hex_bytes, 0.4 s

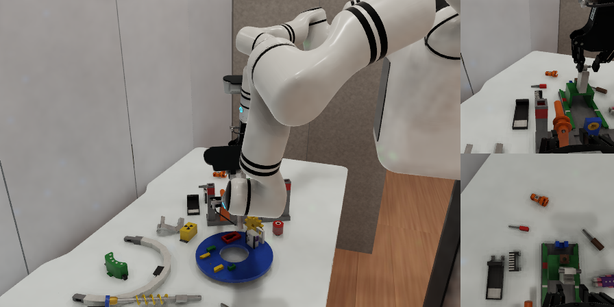R 36 383 903, -8 96 26, 99 4 14, 26. L -9 430 771, -12 50 86, 99 -1 15, 35. Camera 515, 0 37 93, 100 0 0

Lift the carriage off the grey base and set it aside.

81981088F7BD80180092980080080080080080076E
